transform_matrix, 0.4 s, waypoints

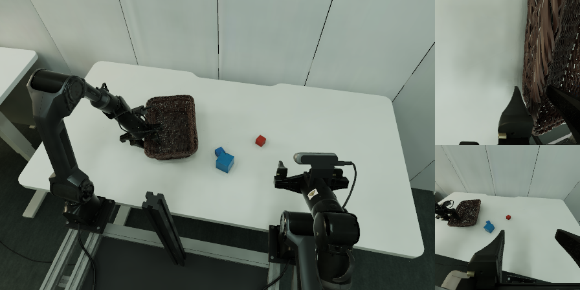R 112 -288 304, 86 14 -49, 15 -99 -2, 100. L 291 208 48, 10 -30 -95, 25 -91 32, 56. Camera -279 -140 915, 57 10 -82, 16 -99 -1
right matrix: 0.484 0.153 0.862 0.112 0.059 -0.988 0.143 -0.288 0.873 -0.018 -0.487 0.304; gripper: 0.100
left matrix: 0.962 0.252 0.102 0.291 0.271 -0.913 -0.304 0.208 0.017 0.320 -0.947 0.048; gripper: 0.056

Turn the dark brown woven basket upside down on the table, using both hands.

left matrix: 0.963 0.257 0.085 0.284 0.271 -0.913 -0.304 0.208 0.000 0.315 -0.949 0.045; gripper: 0.055
